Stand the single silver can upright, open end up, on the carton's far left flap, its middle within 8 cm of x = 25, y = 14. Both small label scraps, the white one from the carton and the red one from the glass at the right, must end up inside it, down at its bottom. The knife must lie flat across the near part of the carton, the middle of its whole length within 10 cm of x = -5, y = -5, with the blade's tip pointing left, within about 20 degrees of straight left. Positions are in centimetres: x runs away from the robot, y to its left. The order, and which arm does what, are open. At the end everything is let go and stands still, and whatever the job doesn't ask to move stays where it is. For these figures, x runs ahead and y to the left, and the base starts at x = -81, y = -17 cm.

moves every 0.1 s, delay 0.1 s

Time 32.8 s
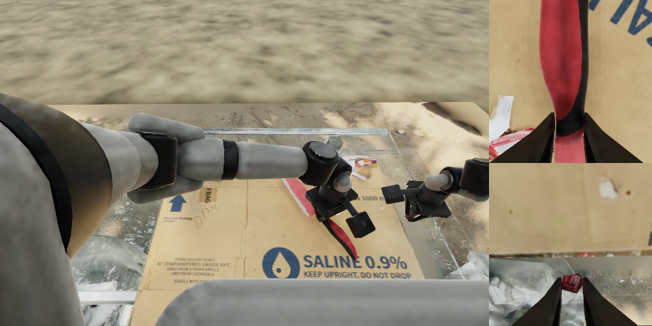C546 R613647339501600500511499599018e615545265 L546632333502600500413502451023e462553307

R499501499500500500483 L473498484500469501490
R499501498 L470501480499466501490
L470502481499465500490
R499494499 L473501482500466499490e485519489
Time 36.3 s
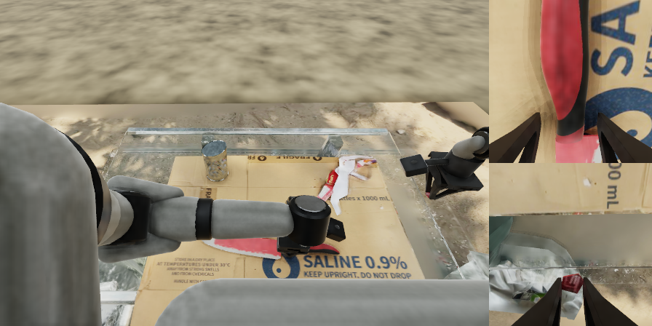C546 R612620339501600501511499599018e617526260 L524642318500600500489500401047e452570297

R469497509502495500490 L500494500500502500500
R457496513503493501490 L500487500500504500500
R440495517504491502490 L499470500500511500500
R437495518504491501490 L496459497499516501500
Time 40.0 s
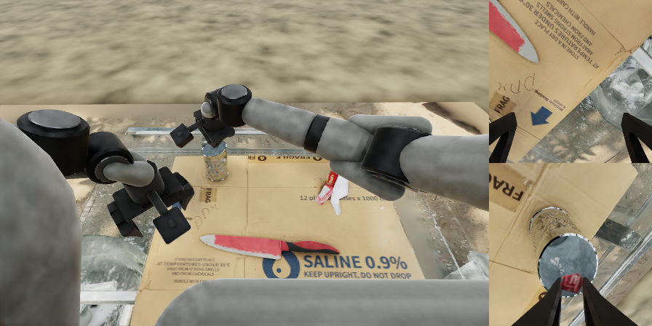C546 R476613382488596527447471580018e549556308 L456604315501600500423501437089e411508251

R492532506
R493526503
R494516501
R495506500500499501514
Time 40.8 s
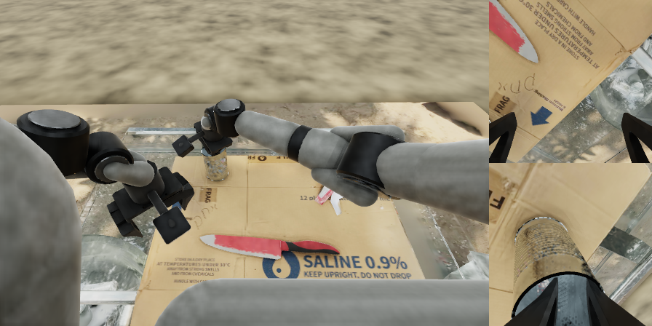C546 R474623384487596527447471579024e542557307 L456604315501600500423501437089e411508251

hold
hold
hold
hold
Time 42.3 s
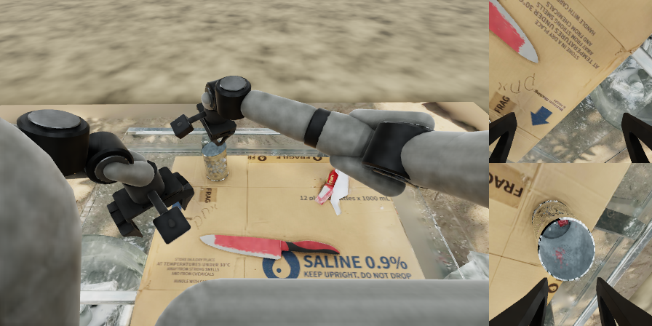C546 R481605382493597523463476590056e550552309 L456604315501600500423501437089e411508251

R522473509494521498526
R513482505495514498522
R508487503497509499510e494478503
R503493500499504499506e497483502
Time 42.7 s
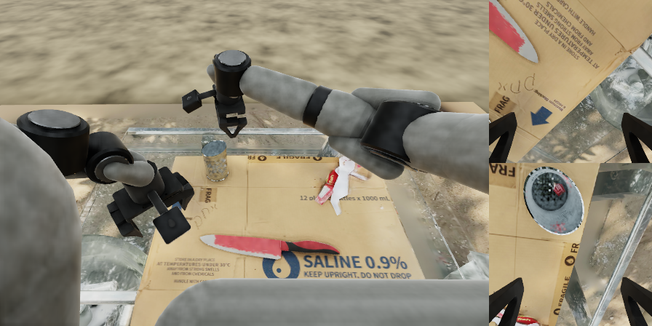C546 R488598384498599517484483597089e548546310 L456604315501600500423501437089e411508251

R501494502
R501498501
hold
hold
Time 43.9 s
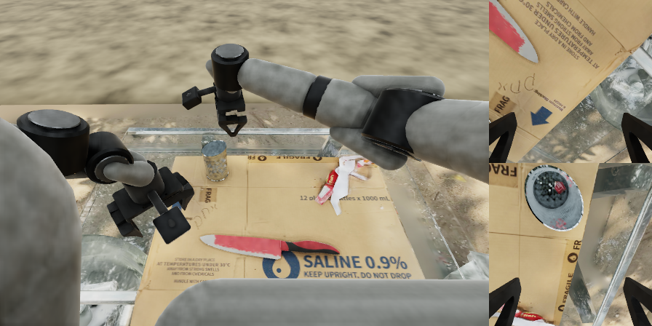C546 R488597384500598518485482597089e547543310 L456604315501600500423501437089e411508251

hold
hold
hold
hold
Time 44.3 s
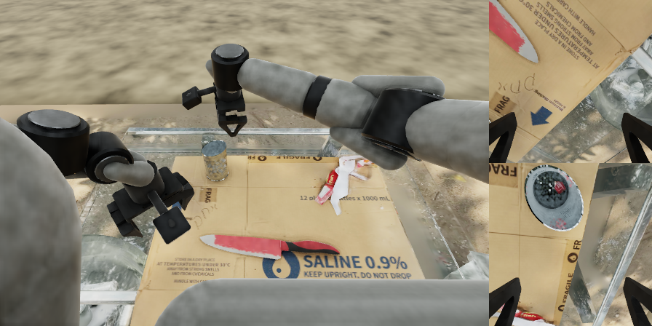C546 R488597384500598518485482597089e547543310 L456604315501600500423501437089e411508251

hold
hold
hold
hold
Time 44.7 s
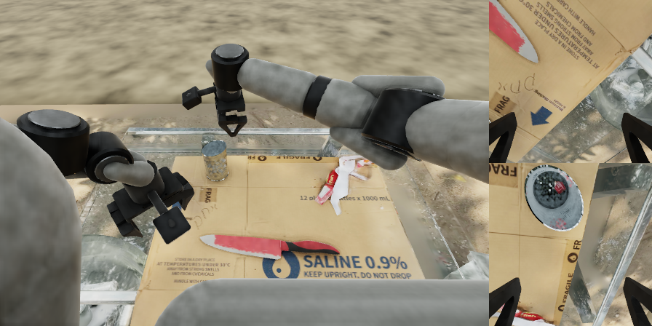C546 R488597384500598518485482597089e547543310 L456604315501600500423501437089e411508251

done
